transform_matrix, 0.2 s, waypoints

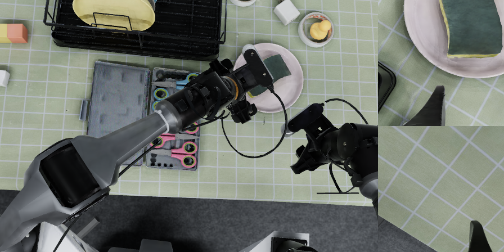R 236 -312 102, 0 0 -100, 65 -76 0, 37. L 358 -145 103, 27 -40 -88, -84 -54 -2, 80. Camera 144 17 864, 16 -7 -98, 8 -99 9
right matrix: 0.764 0.645 -0.003 0.236 0.645 -0.764 -0.001 -0.312 -0.003 -0.001 -1.000 0.102; gripper: 0.037
left matrix: 0.466 -0.841 0.275 0.358 -0.742 -0.541 -0.396 -0.145 0.481 -0.020 -0.876 0.103; gripper: 0.080

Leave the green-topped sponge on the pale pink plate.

done
